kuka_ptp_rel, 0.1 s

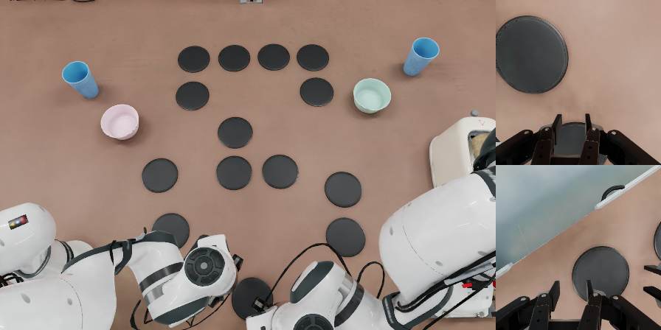R joints 65 19 37 -138 -43 156 -9, -124 -29 57, 7 15 -99, 53 83 17, 42. L joints 29 -19 -133 -147 -46 158 -118, -47 85 37, -3 -5 -100, 83 -56 0, 36. Camera -90 17 1032, 36 1 -93, -1 -100 -2

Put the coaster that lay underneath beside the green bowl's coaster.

R: PTP_REL {A1 0.31, A2 0.60, A3 -0.36, A4 0.44, A5 -0.24, A6 0.03, A7 0.06}
R: GRIP(42.0)
L: PTP_REL {A1 0.30, A2 -0.16, A3 -0.34, A4 0.07, A5 -0.27, A6 0.10, A7 0.20}
